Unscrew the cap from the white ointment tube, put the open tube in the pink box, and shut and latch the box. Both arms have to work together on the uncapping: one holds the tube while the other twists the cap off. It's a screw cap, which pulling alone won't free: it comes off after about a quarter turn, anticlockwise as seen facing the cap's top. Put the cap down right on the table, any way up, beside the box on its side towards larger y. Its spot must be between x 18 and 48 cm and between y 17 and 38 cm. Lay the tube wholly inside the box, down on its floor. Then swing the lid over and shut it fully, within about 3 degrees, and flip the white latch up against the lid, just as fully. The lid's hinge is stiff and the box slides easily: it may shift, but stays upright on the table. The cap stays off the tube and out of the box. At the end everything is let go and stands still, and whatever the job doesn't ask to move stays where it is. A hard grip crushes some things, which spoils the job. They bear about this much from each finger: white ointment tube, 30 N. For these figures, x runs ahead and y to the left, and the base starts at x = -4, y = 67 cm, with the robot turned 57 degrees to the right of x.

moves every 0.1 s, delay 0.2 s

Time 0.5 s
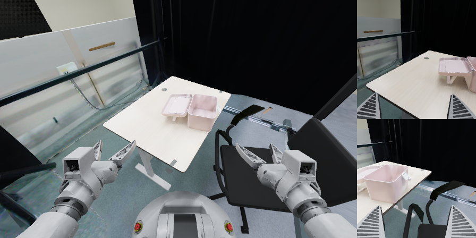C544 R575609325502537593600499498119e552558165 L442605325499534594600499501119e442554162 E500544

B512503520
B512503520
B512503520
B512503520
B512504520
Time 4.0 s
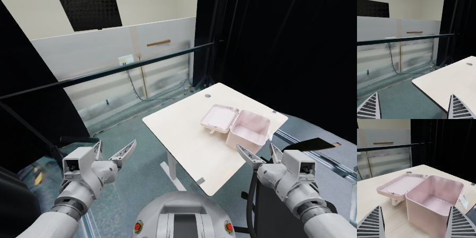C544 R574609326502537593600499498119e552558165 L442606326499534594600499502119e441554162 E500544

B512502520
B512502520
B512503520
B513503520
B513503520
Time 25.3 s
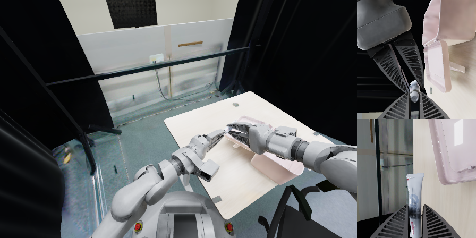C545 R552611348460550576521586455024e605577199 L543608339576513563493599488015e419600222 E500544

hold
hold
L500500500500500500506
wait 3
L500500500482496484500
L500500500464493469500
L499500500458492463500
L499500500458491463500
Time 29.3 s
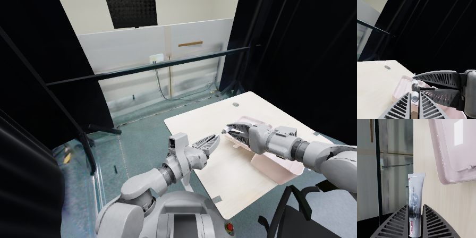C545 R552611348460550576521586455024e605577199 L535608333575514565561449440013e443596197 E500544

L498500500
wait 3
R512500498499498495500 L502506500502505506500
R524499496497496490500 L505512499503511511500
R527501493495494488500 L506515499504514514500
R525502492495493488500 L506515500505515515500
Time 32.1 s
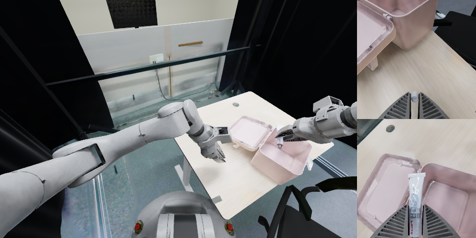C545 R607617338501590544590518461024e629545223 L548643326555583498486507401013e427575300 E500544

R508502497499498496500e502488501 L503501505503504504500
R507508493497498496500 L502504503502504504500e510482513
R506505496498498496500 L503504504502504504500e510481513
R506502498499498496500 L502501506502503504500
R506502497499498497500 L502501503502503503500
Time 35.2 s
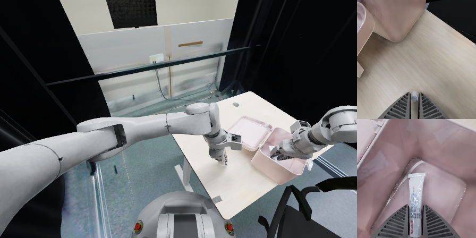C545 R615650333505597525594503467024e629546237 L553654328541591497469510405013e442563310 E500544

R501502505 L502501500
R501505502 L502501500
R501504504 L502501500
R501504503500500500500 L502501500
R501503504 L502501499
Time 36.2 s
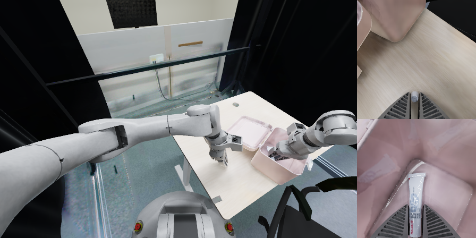C545 R615655335505597526594504467024e628549238 L554655328541591497469510405013e443564310 E500544

R501499502500500500508e499506501 L501500500500500500513e500496502
R500496504 Le501495503
hold
hold
R500501498
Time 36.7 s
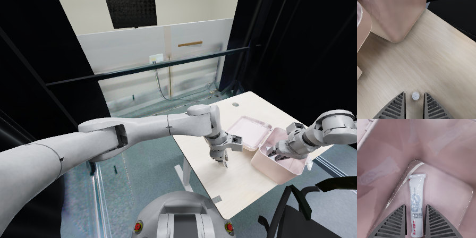C545 R615655336505596526594504467035e628551239 L555656328541591497469511406031e443564310 E500544

hold
hold
hold
hold
R500478500501500500500 L493482502500499499500
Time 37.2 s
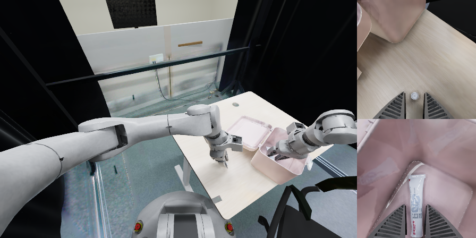C545 R615655336505596526594504467035e628551239 L555656328541591497469511406031e442563310 E500544

R500455500502500499500 L487465504500497497500
R498456497502500500500 L489472507500494494496
R498466495502500500500 L494490506500493493500
R498467497503500500500 L497500504499492493500
R498466497505497501495 L499501504499492493500
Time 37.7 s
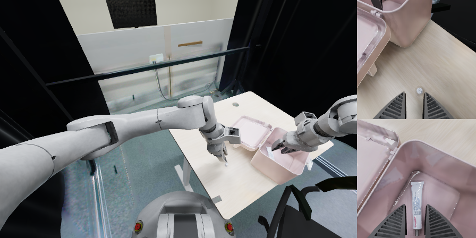C545 R616639337507595529594503467035e627554236 L552646330547588500475513404029e436563310 E500544

R498467496507495501495 L499501503499492492500
R499471494507495500492 L499501502499493492500
R503477486510493500492e494510466 L500502503499491491495
R505481479512490500492e487521453 L501501506499489489495
R503496471509491502492 L501502502499491491494
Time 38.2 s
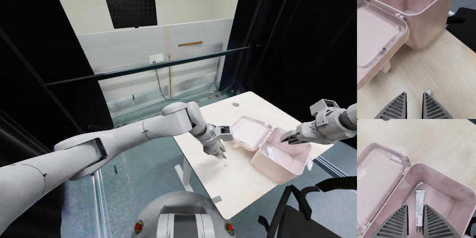C545 R616620337505591542597506475025e626558228 L551644335558581507491515402026e427573301 E500544

R503500475508494502492 L500504499499493493500
R503498481509495502494e476528469 L501501500499494493500
R503498483509495502500e477519467 L501501501499495494500
R502502479506495502500 L501500501499495494500
R501503478506496501500 L502499502500495494500
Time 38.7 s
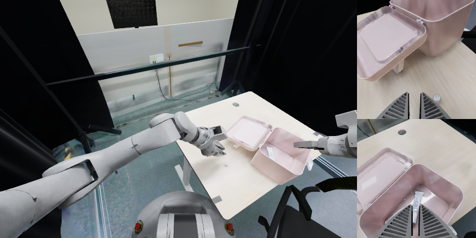C545 R619617327499582557599509490011e616570210 L552644338567572516508515401019e421583290 E500544

R501501480507496501500e480491453 L501500501500495494495
R500500482507495502500e484473445 L501500501499495494495
R504504477506494501500 L501500502499494494495
R505504474507494500500 L502500503500493493500
R506502470510493501500 L503498504500492491500
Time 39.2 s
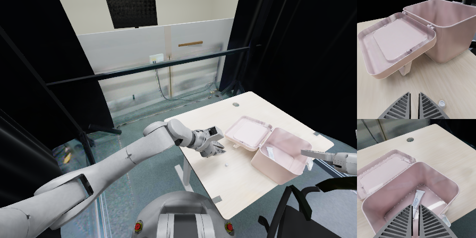C545 R621617319492574567599510500011e605569190 L552644340572565523519513403013e419589280 E500544

R507502468511492501500 L503498504499491490500
R511504465512492501495 L503499504499490490500
R511504465514491501495 L502500504499490489500
R510513471515491500495 L503500505499489488495
R508521479515491500500 L503501507499489488495
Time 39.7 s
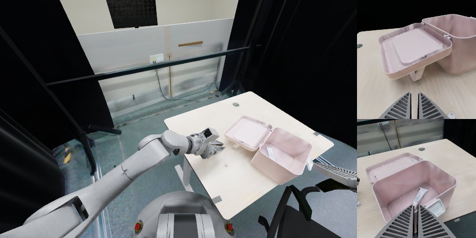C545 R624618305481560578598509517003e590563173 L552643345577553535536509407011e419596268 E500544

R503526493514492500500 L512505509499492491495
R500529502513493499500 L519509513500494494500
R498527506511494500506 L521507514500496495500
R500516506507496500500e508512515 L513504511500497497500
R498510511504498499500e510502507 L512503510
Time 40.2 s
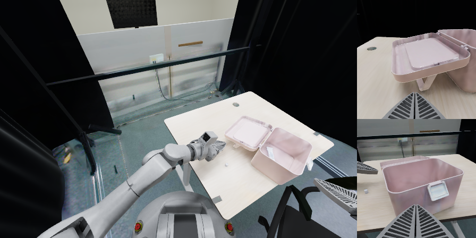C545 R624630297469543585595504532000e582574177 L556645349578542546550501413000e423601258 E500544

R497509511503499499500 L513504509
R496509510 L512504510
R497507510502499499500 L510503509
R498505509e509499504 L508501507
R499503507502499500500e510496502 L506500507
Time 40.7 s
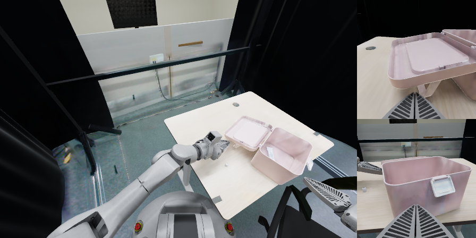C545 R622638302466536587593502536000e585580183 L563649354578541547552499415000e430602261 E500544

R500502503 L505500506
R500503503 L504501505
R499502504501499499500 L504500504
R499502504 L504500504
R499502504 L504500504
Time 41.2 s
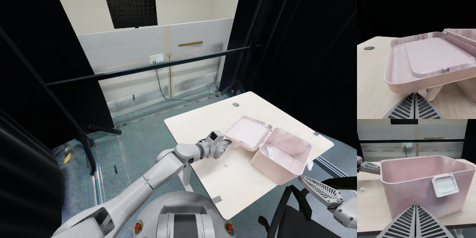C545 R621640305465535587593501537000e587580185 L566650356578541547552499415000e433602263 E500544

R499501503e507496500 L503500504
Re507495499 L501499503
L500498502
L500499502
hold
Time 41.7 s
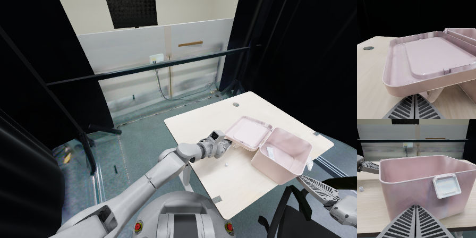C545 R621641307465535587593501537000e588580185 L567650357578541547552499415000e434602264 E500544

L500498501
hold
hold
hold
hold
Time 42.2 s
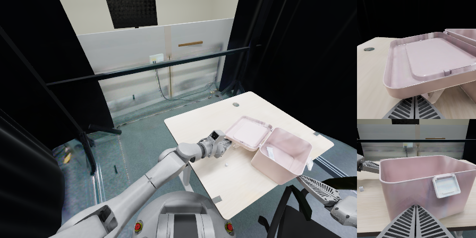C545 R621641306465535587593500537000e589580185 L567650357578540548552500415000e434602264 E500544

L498488503501500499500
R500500499 L496475506501499499500
L493467507500500499500
L494463506500501498500
L496473504
L499473501501502499500
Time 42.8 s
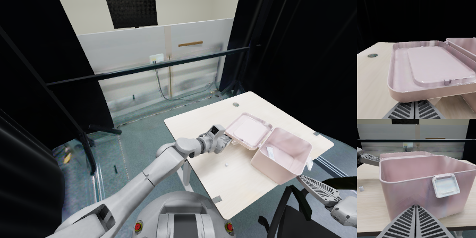C545 R621641306465535587593500537000e589579185 L566640359578539549553501415000e433601265 E500544

Re505496499 L500466500501503498500
Re506495499 L500469501501502498500
L503470497500502498500
L507466493500503498500
L507465493501503498500
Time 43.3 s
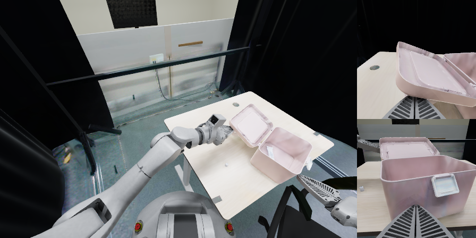C545 R621641306465535587593500537000e590578185 L565627360580537547550501414000e431600267 E500544

L510467490501503497500
L514467486500503497500
L515468484500503498500
L518470481500503498500
Re505496500 L520472479501502497500e516503498
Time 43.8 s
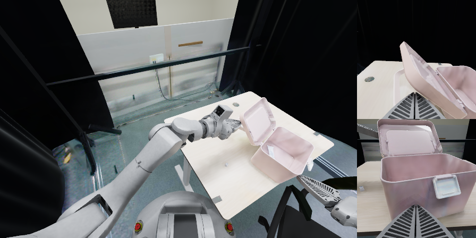C545 R621641306465535587593500538000e590578185 L569612356583534544547501412000e433599270 E500544

Re505496499 L522473477501502497500e517503497
L522479476
L523483475500502499500
L524485474
L525489474499502501500
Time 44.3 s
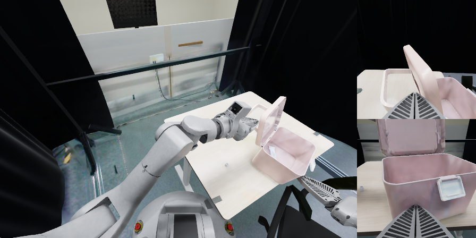C545 R621641306465535587593500537000e591577184 L579600345585531542544501410000e441600269 E500544

L526493473498502502500
L521495478499502502500
L521499478499502502500
L523504476499502503500
L521505478498501503500
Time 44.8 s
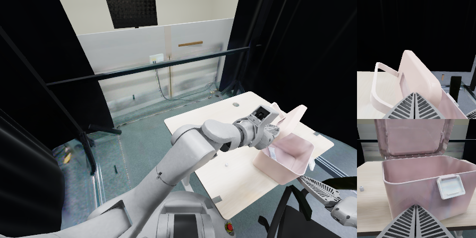C545 R621641306465535587593500537000e591577184 L590597333586534539541500409000e450600269 E500544

L519508480498501503500
L521514478498502503500
L518514481499502502500
R505500500 L516517483499501502500
R510499500 L518522482499501503500
